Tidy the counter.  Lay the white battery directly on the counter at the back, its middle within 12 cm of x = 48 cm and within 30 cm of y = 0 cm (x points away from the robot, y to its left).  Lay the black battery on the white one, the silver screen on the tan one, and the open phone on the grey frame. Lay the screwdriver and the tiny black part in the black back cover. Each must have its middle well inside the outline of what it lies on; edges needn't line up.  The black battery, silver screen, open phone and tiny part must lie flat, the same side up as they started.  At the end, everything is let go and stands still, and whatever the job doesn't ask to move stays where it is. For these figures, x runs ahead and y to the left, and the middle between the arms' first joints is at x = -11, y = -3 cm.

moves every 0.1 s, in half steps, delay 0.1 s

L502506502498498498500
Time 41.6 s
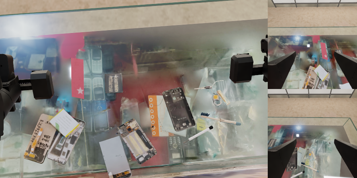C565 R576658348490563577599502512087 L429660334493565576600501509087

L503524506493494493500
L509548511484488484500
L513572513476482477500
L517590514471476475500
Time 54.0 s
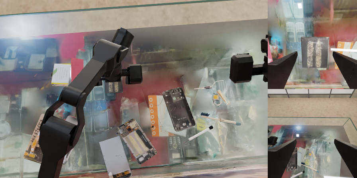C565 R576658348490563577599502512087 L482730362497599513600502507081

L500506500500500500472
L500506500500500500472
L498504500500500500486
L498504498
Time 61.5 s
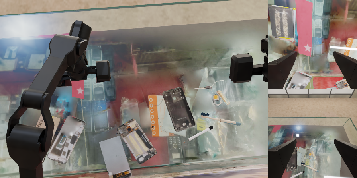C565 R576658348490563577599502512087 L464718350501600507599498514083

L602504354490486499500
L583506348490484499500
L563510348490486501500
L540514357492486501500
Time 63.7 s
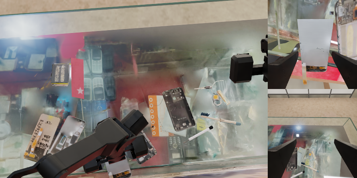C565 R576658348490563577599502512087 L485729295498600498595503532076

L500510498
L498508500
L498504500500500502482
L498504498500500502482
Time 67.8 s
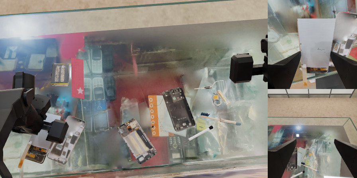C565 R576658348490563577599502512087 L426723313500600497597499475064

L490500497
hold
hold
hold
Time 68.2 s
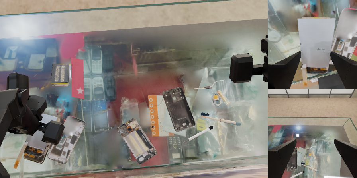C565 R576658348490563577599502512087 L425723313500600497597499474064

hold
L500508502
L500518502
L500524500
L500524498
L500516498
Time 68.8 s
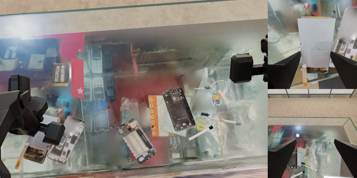C565 R576658348490563577599502512087 L425727313500600497597499474064

L500508498
L500506500
L500506500
L500506500
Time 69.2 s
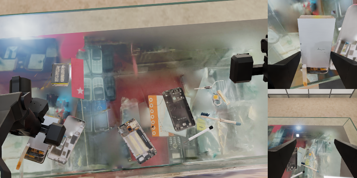C565 R576658348490563577599502512087 L425728313500600497597499474064

L500504498500500500514
L500502498500500500514
L500502498500500500510
L500500500
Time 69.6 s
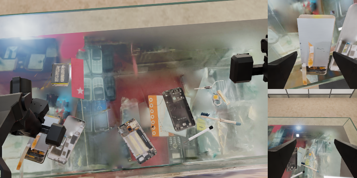C565 R576658348490563577599502512087 L425729313500600497597499474074

L500496498
L500492500
L498484500
L498478502
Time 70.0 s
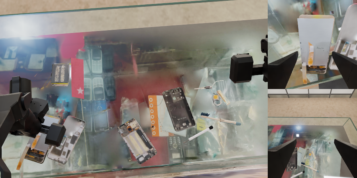C565 R576658348490563577599502512087 L425728313500600497597499474077

L500474500500514500507
L500474500500530500507
L500476500500540500500
L500478502500540500500
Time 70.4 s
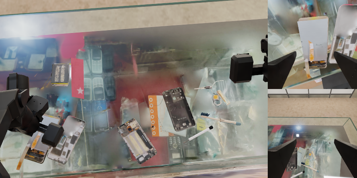C565 R576658348490563577599502512087 L425723313500600497591498459084

L500488500500524500500
L500494502502508500500
hold
hold
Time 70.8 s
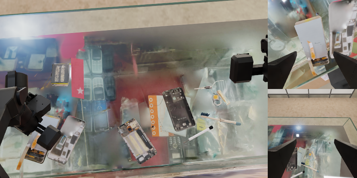C565 R576658348490563577599502512087 L425721313500600497586498449084

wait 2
L506500503500506500500
L521498510500520502500
L544498523500540500500
L569498532500560500500
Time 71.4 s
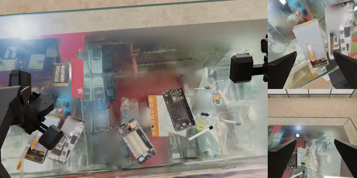C565 R576658348490563577599502512087 L429721315500600497579498438084

L591496534500576500500
L611496530500588500500
L628496524500598500500
L641498515500604500500
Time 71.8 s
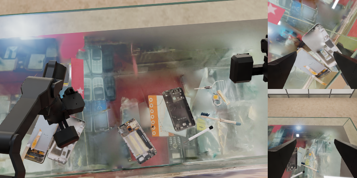C565 R576658348490563577599502512087 L450720322499600497531498405084

L649500500500608500500
L648500486500606500500
L644500471500602502500
L635502462500594502500
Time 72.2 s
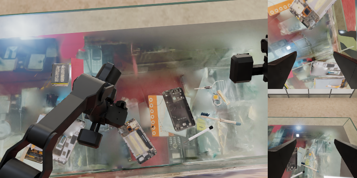C565 R576658348490563577599502512087 L480720320498600498458497409084

L619504457500584500500
L597502456500570500500
L570502463500552500500
L541502476500530500500
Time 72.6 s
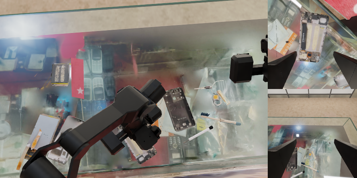C565 R576658348490563577599502512087 L500721312498600498419497441084

L517500492500512500500
hold
hold
hold
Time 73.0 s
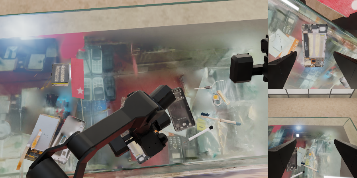C565 R576658348490563577599502512087 L502721311497600498416497445084

hold
L498512504
L497522506
L498528504500502500500
L500526502
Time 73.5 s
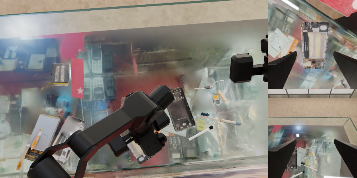C565 R576658348490563577599502512087 L501724311497600498417497445084

L500526502
L500524502
L500516500
L500510500
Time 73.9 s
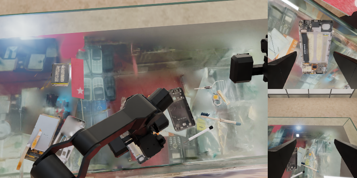C565 R576658348490563577599502512087 L501729312498600498416497446084

L500508500
L500508500
L500508498
L500504500500502500477
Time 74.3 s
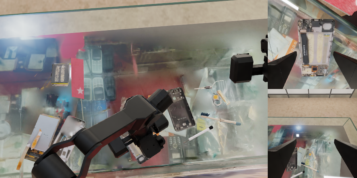C565 R576658348490563577599502512087 L501730312498600498416497446084

L500500500500502500477
L500502498500500500489
L500500498500500500495
L500500498498500500495
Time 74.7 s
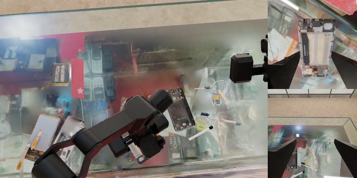C565 R576658348490563577599502512087 L501730312498600498416497446067

L500502498498500500495
L500496500500500500505
L500490500
L500482500
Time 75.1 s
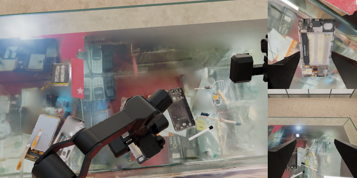C565 R576658348490563577599502512087 L501730312498600498416497446067

L502474502
L500474502500486500500
L500472500500472500500
L502474500500462500500
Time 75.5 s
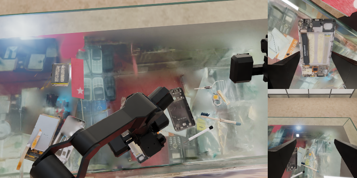C565 R576658348490563577599502512087 L501725311497600497421496439067

L502474502500458498500
L502484500500474498500
L502492500502492500500
hold
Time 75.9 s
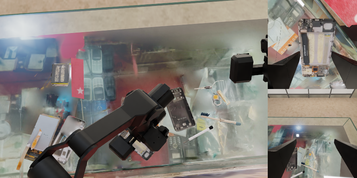C565 R576658348490563577599502512087 L501722312497600498434496425067

hold
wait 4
L496500502500496500500
L485500506500486500500
L468500513500472500500
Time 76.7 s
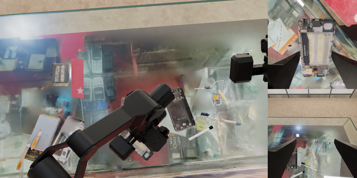C565 R576658348490563577599502512087 L501722312497600498435496424067

L454500517500458500500
L440500520500446500500
L429498520500436500500
L419500519500428500500
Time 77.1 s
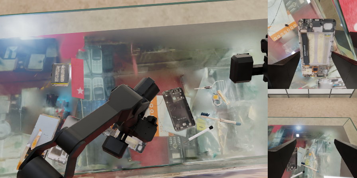C565 R576658348490563577599502512087 L489722316497600497466497406067

L414500515500422500500
L411502508500418500500
L409502504500416500500
L410504498500416498500
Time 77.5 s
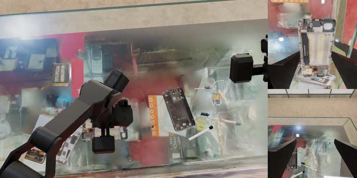C565 R576658348490563577599502512087 L472722317498600497522497402067

L412504492500416500500
L419504489500418500500
L427506486500424500500
L435506483500432500500
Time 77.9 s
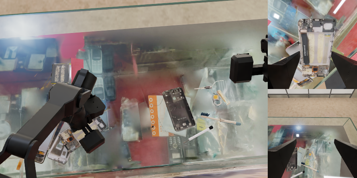C565 R576658348490563577599502512087 L455722315499600497571498430067

L443506484502440500500
L455504485502452500500
L469504487500464500500
L483502492500478500500
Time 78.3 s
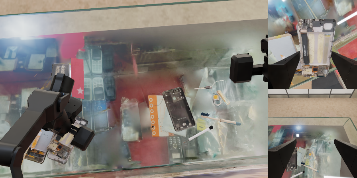C565 R576658348490563577599502512087 L446723312499600497591499459067

L494500497500492500500
hold
hold
hold
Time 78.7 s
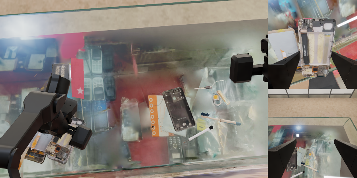C565 R576658348490563577599502512087 L445723312499600497593500462067

hold
L500510500
L500518500
L498524498
L500522498
L500514498
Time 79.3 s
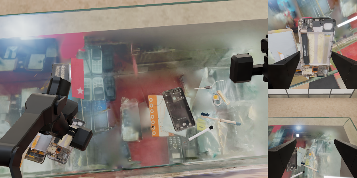C565 R576658348490563577599502512087 L445727312499600497592500462067

L500508500
L500508500
L500508500
L500504498
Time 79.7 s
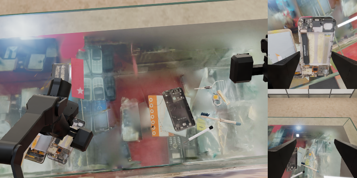C565 R576658348490563577599502512087 L445728312499600498592500462067

L500502498500500500514
L500504498498500500513
L498502498498500500508
hold
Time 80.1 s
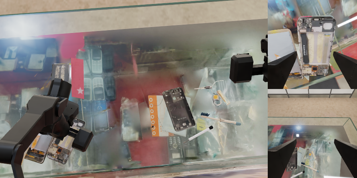C565 R576658348490563577599502512087 L445729312499600497592499462074

hold
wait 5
L500496500
L502492500
L500484502
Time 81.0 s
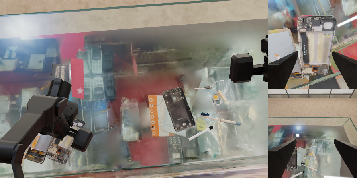C565 R576658348490563577599502512087 L445728311499600496592499462079

L500478502
L500474502
L500474500
L498476500
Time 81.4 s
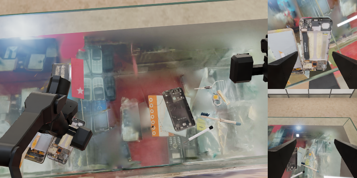C565 R576658348490563577599502512087 L445723312499600497592499461079

L500478500
L500486502
L500496500
hold
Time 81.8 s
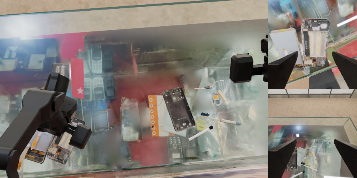C565 R576658348490563577599502512087 L445721312499600497592499461079

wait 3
L498488504
L487462509
L474430513
L469414509
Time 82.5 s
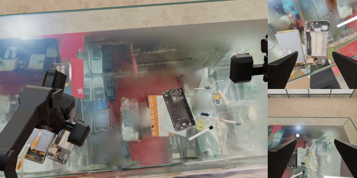C565 R576658348490563577599502512087 L443714314499600497592499462079

L473418505
L482444500
L492474499
L498494500
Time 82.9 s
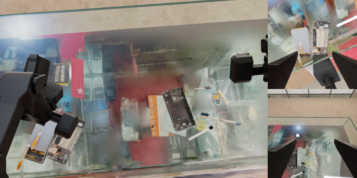C565 R576658348490563577599502512087 L439702314500600497592499462079

hold
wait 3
R498504500
R494512499495502506500
R488522499491506511500
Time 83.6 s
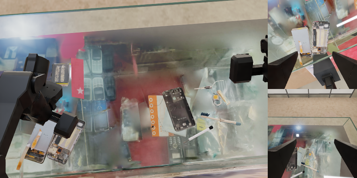C565 R575659348490563577599502511087 L439702314500600497592499462079

R482536498484510516500
R476548497480512520500
R470560495476514521500
R465566490471518523500
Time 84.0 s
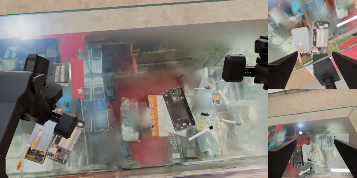C565 R571668347487571569599516502087 L439702314500600497592499462079

R465572486467522525500
R464576482465526524500
R462580476463528524500
R461580470464532520500
